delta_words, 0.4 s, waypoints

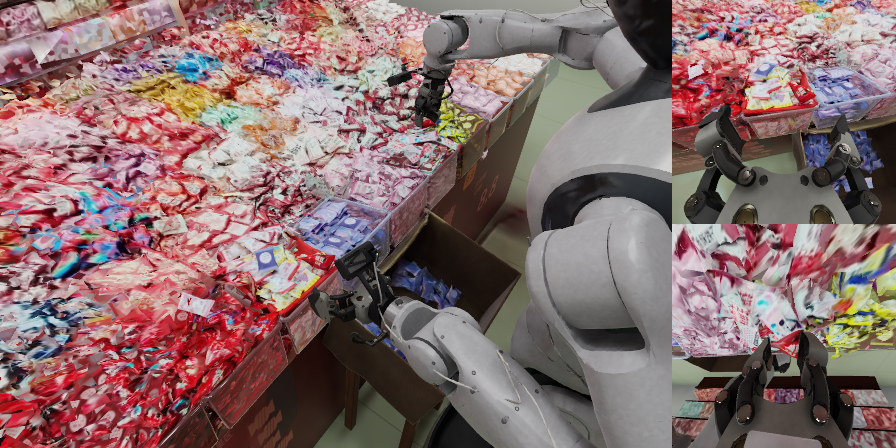R 250 645 1107, -10 99 3, 70 5 71, 37. L 4 640 525, -65 26 72, 74 -1 67, 121. Camera 882, 0 69 73, 100 0 0

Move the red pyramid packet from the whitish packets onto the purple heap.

R left 56 up 27 near 53 ccw 1 tipleft 2 close 37
